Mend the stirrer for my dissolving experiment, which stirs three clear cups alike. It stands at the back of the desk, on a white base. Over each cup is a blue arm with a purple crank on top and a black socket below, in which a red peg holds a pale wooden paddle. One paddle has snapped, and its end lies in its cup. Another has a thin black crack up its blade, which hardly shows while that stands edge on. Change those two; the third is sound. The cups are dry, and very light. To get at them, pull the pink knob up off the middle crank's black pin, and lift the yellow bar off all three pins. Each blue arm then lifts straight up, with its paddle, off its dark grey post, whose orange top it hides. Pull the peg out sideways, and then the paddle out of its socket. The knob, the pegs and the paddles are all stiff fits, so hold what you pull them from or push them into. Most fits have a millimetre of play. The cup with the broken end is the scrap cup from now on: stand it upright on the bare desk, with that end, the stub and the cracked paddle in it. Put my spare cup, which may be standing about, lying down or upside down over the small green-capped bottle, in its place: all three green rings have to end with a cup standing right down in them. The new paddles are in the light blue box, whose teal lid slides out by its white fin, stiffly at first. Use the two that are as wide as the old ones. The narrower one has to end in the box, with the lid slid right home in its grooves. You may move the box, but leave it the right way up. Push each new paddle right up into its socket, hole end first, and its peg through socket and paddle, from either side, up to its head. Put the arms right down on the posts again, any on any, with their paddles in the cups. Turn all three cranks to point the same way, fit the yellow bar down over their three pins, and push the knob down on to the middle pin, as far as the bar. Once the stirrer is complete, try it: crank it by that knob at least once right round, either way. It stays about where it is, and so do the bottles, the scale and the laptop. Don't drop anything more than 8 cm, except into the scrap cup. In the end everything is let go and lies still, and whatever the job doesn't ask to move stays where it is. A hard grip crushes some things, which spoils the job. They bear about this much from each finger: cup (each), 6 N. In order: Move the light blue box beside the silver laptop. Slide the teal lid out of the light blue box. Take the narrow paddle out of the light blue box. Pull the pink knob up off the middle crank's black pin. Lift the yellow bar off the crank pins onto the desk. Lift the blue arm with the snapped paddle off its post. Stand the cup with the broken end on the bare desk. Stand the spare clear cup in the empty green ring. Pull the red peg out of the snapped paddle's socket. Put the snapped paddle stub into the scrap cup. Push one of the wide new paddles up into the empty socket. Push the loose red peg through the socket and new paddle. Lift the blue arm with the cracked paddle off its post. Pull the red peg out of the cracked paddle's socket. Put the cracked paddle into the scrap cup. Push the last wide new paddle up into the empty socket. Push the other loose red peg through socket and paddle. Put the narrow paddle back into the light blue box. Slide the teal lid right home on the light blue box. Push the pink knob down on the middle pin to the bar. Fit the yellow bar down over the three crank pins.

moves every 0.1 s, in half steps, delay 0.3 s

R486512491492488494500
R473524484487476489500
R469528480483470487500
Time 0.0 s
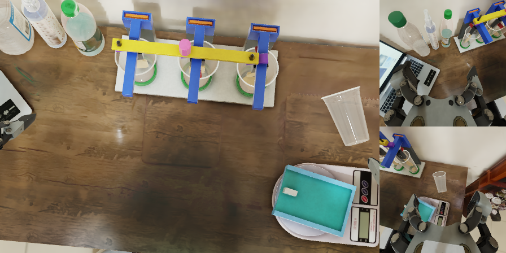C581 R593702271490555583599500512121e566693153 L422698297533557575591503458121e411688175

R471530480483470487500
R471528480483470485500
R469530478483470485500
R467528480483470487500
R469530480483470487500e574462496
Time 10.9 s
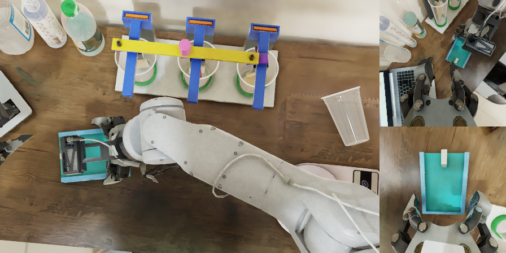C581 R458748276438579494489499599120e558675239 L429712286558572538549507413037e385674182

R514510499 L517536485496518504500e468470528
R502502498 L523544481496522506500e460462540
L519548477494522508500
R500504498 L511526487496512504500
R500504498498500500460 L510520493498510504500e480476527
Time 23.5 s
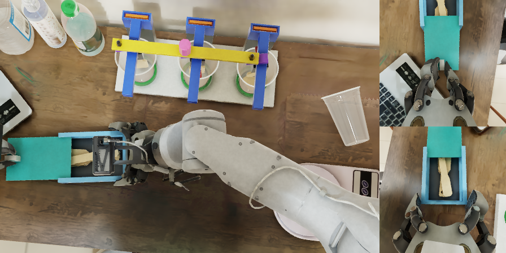C581 R462748275426568498497500600112e569679233 L411746275564577501501501400010e365641217

L500496498500500500505
R500458502 L512470499500500502515
R500420502 L524440501502500504514
R507410514504506506460 L548452503502502508509
R519422519506510508460 L564480500499502514500
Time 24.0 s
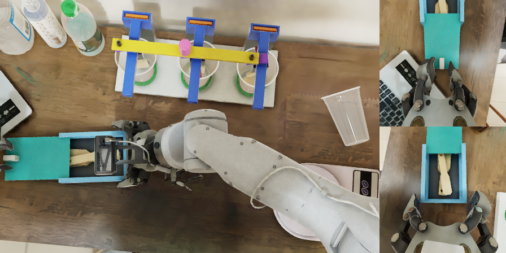C581 R464747274428569497496501600120e571678233 L411744275562578502502500400033e364639217

R529432518506510506460 L578488499499502512500
R517456513504506504463e523500487 L552488503
R519458515504506504475e521502487 L550490503502502506500
R525448518502508508489 L560492504501500514500
R533438524503510510500 L584486503501502510500
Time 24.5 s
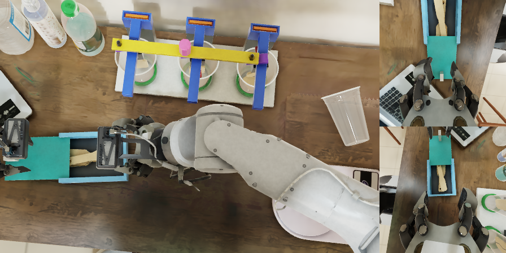C581 R468729278425566504503497600062e580674232 L424737275555583501501501400041e364636217

R523460519504506504500 L556488503
R525462520504506506500 L554490503502500506500
R533450526503508510500 L562494504501498514500
R544444535503512510500 L584488501499502512500
R529464524504508506500 L554490499500502506500
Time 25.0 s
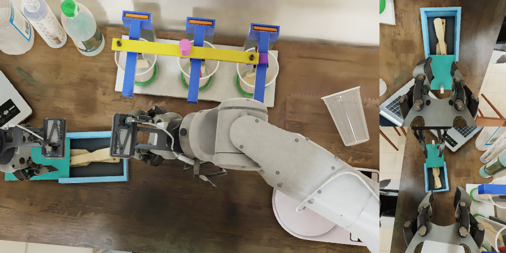C581 R474719281422562509508495600051e587673230 L436737276544590502502501400041e366642220

R529468524504506506500e519500485 L542506500
R538458530503508510500 L536528500500500504500
R550454539503512512500 L544534499498502506500
R531474522502508508500 L528518500
R531476522500506508500 L512504501
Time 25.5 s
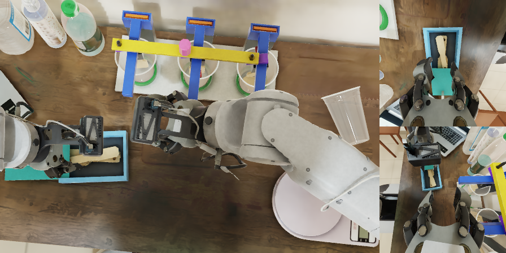C581 R483708289418555517516493598051e593671226 L450739276538592502502501400041e370651224

R540468528499508512500
R556464543503512512500 Le498490506
R534478528502506508500 Le498490506
R535482526500506508500
R544474535501508512500
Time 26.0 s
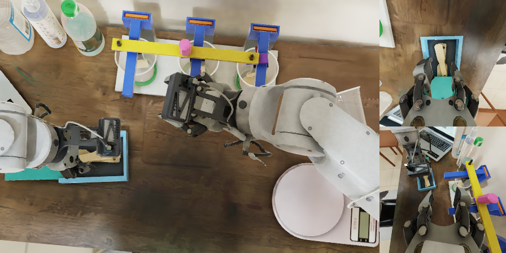C581 R493700296415547524524494597051e599668223 L454741276537593501501501400041e373656226

R559470546503512512500
R537484526502508508500e507504486
R537486526500508508500e505506488
R544480533499508512500
R554476541501510512500
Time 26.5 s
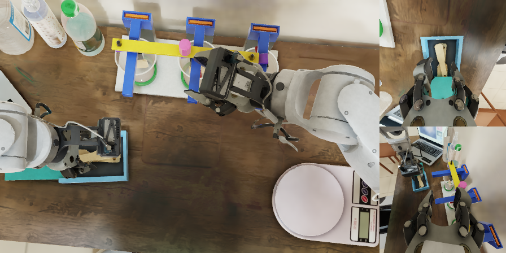C581 R504695304414540530531495595051e602667220 L453741276537593501501501400041e373655226

R537486526502508508500
R529488522500506506500
R529488520500506506500
R529486522502506506500
R523486517502504506500
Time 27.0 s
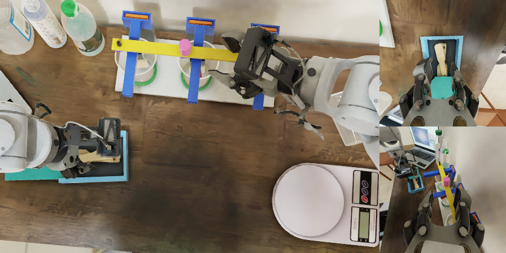C581 R513692310412533535536498593051e604666218 L453741276537593501501501400041e373655227

R517490515500504506500
R515490513
R512492509502502504500
R510490509
R510494507
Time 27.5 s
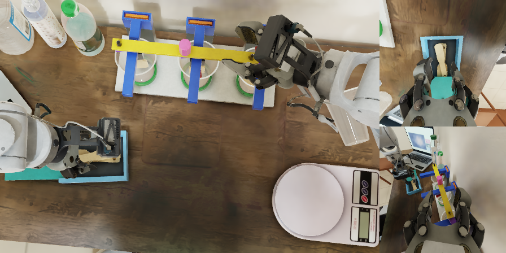C581 R519690314412530538539499592051e604666218 L453741276537593501501501400041e373655227

R510494507500502502500
R510492509
R506492506
R502492504
R500492502e506490502
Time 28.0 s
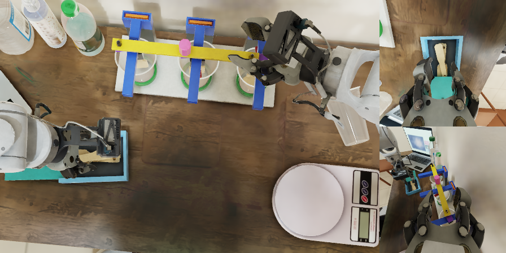C581 R521690316413529539541500591051e605666218 L453741276537593501501501400041e373655227

R500494502e506490502
hold
hold
hold
hold
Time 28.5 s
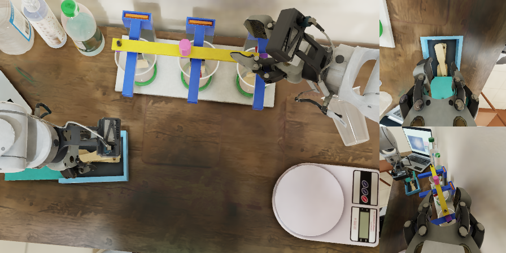C581 R521689316412528539541499591051e605665218 L453741276537593501501501400041e373655227

hold
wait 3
L506506502502488502500
L512512505504478504500
L518518499500480504500
L518522499500482502500
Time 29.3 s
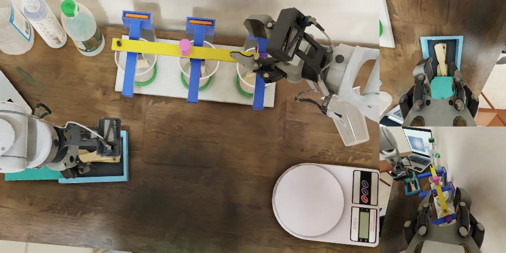C581 R521689316412528539541499591051e605664218 L453741277536593504505502400041e373656227

L510522499500488502487
L502522494498496502487
L500518498500498500491
L500516498
L500516496
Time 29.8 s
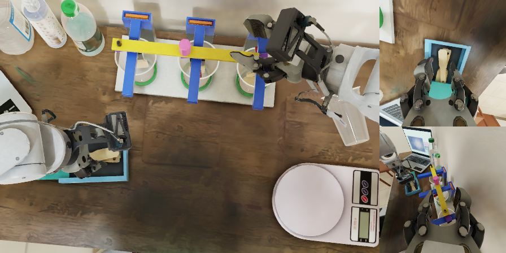C581 R521689316412528539541499591051e605664218 L456745278533594509519503402031e375660226

L500514498
L500510498
L500510498
L500510498
L500508498
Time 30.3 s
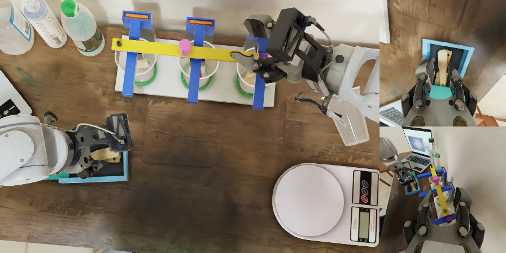C581 R521689316412528539541499591051e605664218 L456748278533594510519503402030e376661226

L500504498
L500504498500500502486
L500504498500500502486
L498504500500500500490
L496504502500498500495
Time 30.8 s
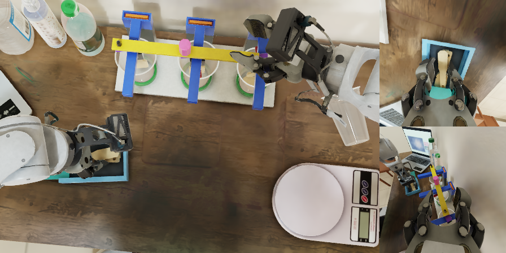C581 R521689316412528539541499591051e605664218 L456749277533594509519503402026e376661226

L496504500500498502495
L496504500500500502495
L496504500500500502505
L496504500
L496504500
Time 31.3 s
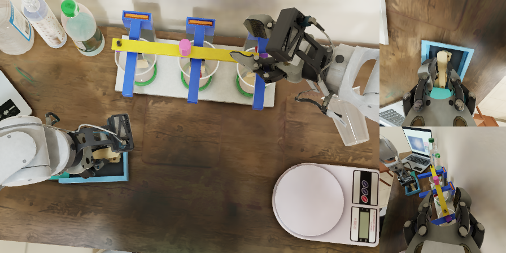C581 R521689316412528539541499591051e605664218 L457749278533594510519503402021e376661226

L496504500
L496504500
L496504500
L496504500
L496504500
L496500500498500494500
L496494500499500486500
L494490500499500484500
L494490500499500484500
L496490500499500484500
L496490500499500486500
L506492500498500492490
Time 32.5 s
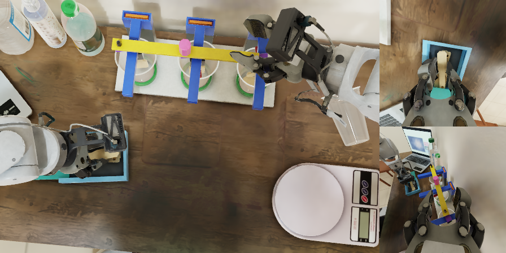C581 R521689316412528539541499591051e605664218 L457747277544589509519500402021e374659224

L516496501
L526494502
L530490504
L522474501
L512462501
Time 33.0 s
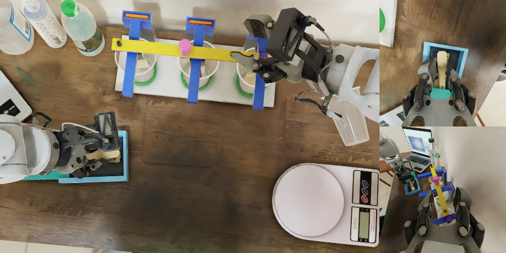C581 R521689316412528539541499591051e605664218 L459746277550586508519498402020e373657223

L504456502
L502454502
L496472474502502504490
L489488445501506510490
L489500445499506510490
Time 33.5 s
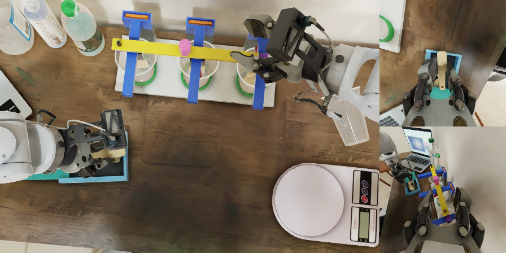C581 R521689316412528539541499591051e605664218 L462738277550586507519498402020e372656224

L489510445499506510490e493498480
L486520437499506514490e493500478
L491516445499504510490
L493522451500504508490
L491532453499504510490
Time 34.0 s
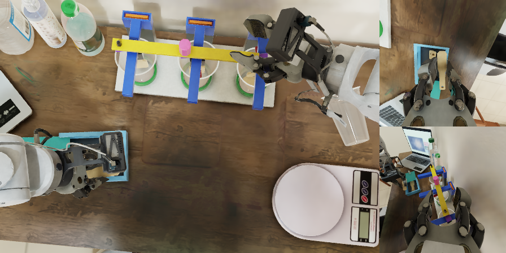C581 R521689316412528539541499591051e605664218 L458738264541591507515501401020e369652220

L493530455497504510490
L500528472
L501528486
L499526490
L500518494
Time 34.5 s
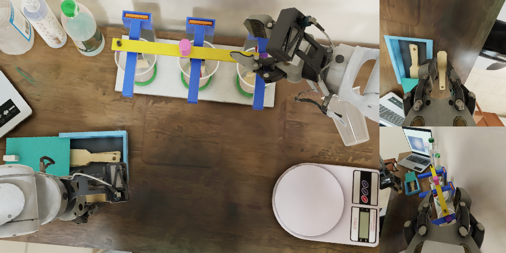C581 R521689316412528539541499591051e605664218 L456744255535594506511502401020e369654218

L502514496
L502514498
L502514498
L502512498
L502512496
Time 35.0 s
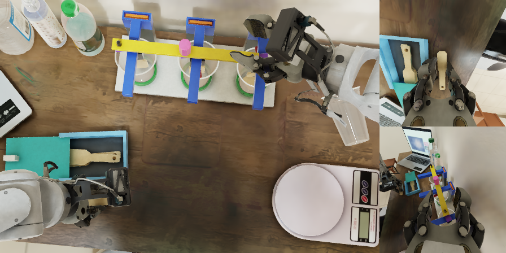C581 R521689316412528539541499591051e605664218 L456749254535594506512502401020e370656217

L500512496
L500512496
L502506498
L502502498
L502500498500502500516
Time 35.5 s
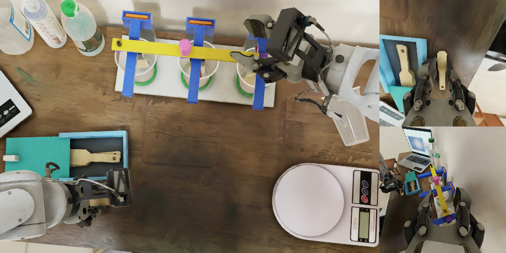C581 R521689316412528539541499591051e605664218 L456752254535594506512502401020e371657217

L500500498500502502516
L502500498500500500512
hold
hold
hold
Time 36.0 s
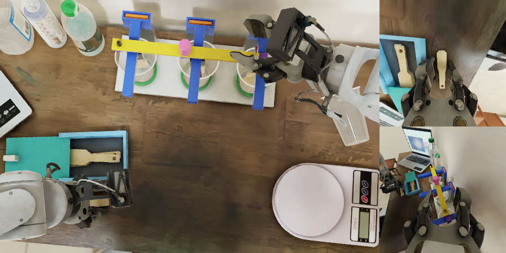C581 R521689316412528539541499591051e605664218 L456752254535594505511502401034e371657217

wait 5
R500500500500502502500 L504472506500502500510
L505442512500502500510
L507442522504502500507
L512448531504504498500
L518444537504504496500
L519440547506504496500
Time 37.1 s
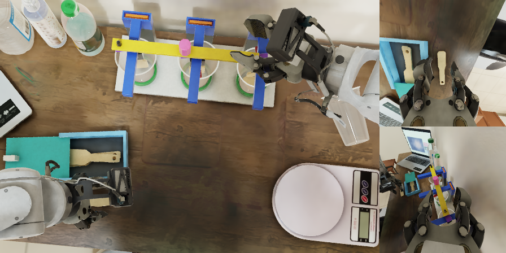C581 R521689316413527540542500591051e605664218 L457744255534594505510502401043e370655219

L521442547506506498500
L525440550506506496500
Re506488504 L527440548504504496500
Re506488504 L523444549504504496500
L525444554504506496500
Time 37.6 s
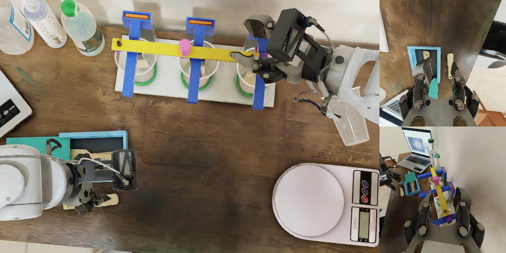C581 R521689316413527540541500591051e605664218 L463731263537593505505503400043e371655223

L523448555504506496500e524520529
L527448558502506496500e528520534
L527450558500504496500
L527450560502504496500
L524456562502506496500
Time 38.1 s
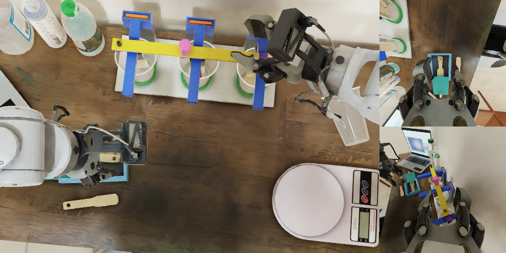C581 R521689316413527540542500591051e606663218 L469718274539592504500504400043e376658231

L526458564502506496500
L526460564500504496500
L526464564500506496500e529472556
Re504488504 L526468566500506496500e529464556
Re506488504 L522470565500506498500
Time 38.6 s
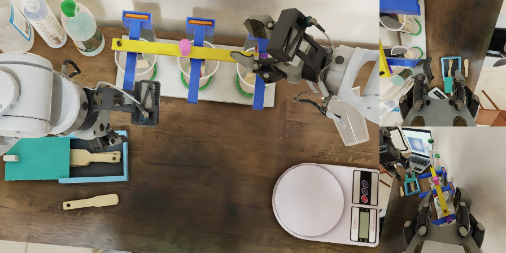C581 R521689316413527540542500591051e606663218 L475708289542591501495504400043e385659242

L524474566498506498500
L526476568498504498500
L524478564498504496500e535462544
L516486541e516458531
L506492536
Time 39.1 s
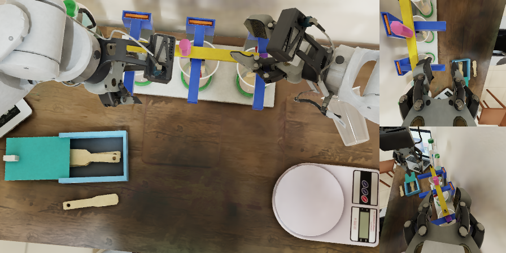C581 R521688316413527540542500591051e607662218 L482701305544590497489503401043e394654254

L510494533500504500500
L512492531
L508492527e515470519
L507494522498502498500e509466517
L501494520
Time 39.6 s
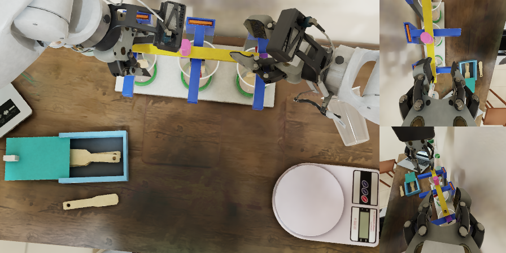C581 R521689316413527540542500591051e607662218 L485699314545589496486502401043e400648261

L503496516
Re504488504 L505496512
Re504488504 L505496512
L505496512e508480508
L503496512500502498500e505478510
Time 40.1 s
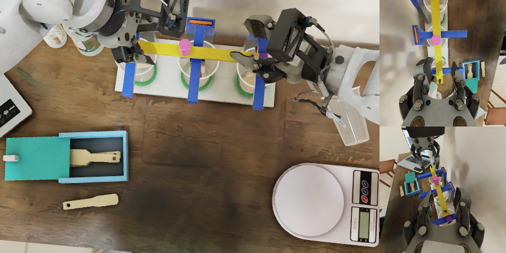C581 R521689316412527540542500591051e607661219 L487698318546589494485501401043e403644264

L498496508
L500498504
hold
hold
L500496502
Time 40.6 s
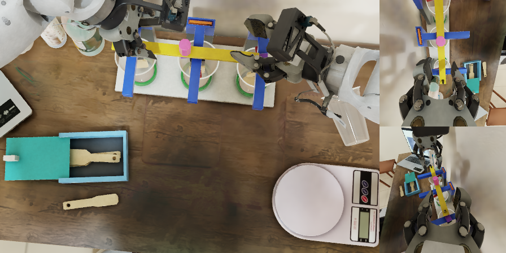C581 R521689316413527540542500591051e607660219 L487698320546588494484501401043e404642265

L500496502
hold
hold
hold
L500518502
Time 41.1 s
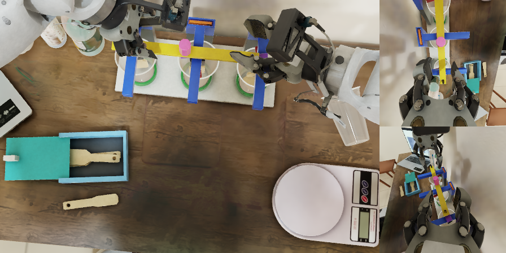C581 R521689316413527540542500591051e607660219 L488698320546588494484502401043e405643265

L500536502
L500544498
L500540498
L500524498
L500508498
L502498500500500500460
L502498500500500500460
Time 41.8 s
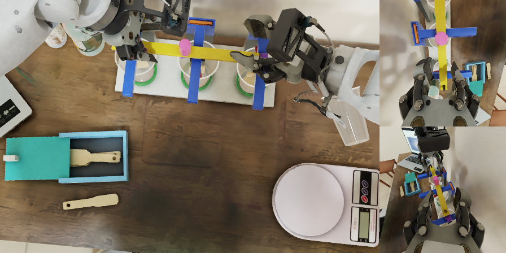C581 R521689316413527540542500591051e607660219 L487706320546588494484501401043e405646264

L502500500500500500469
L502500500500500500481
L502500500500500500481
L502500500500500500481
L502500506
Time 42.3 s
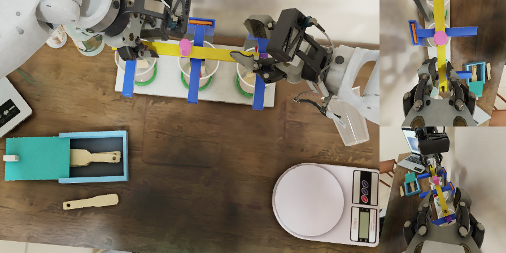C581 R521689316413527540542500591051e607660219 L487706320546588494484501401020e406646265

L501500512
L503500516e511482511
L505500514e513480511
L507500512
L509500513
L511500511
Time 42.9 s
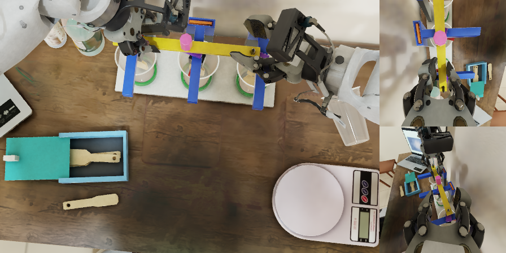C581 R521689316413527540542500591051e607660219 L488706323547588494485501401020e408645266

L514500509
L508500504
L508500502e508482506
L508500504e508478508
L506500504
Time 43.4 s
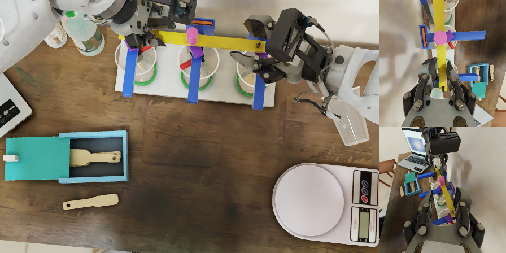C581 R521689316413527540542500591051e607660219 L491706325546588494485501401020e411643268

L508500502
L510500501
L510500501
L506500500
Le502488504
